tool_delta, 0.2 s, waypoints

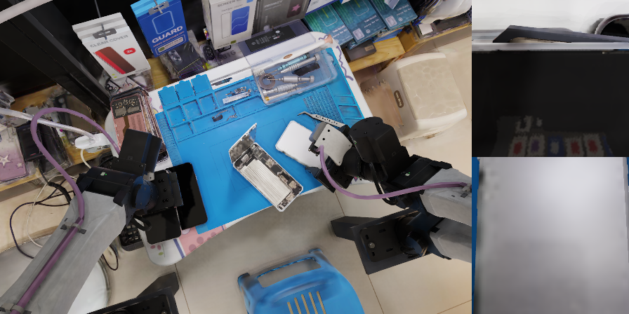R 191 730 121, -48 83 30, 54 1 84, 79. L -172 701 23, 0 100 -1, 97 0 25, 76. Camera 745, 0 99 16, 100 0 0

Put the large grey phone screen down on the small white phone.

R501499498500500500510 L500500500500500500485
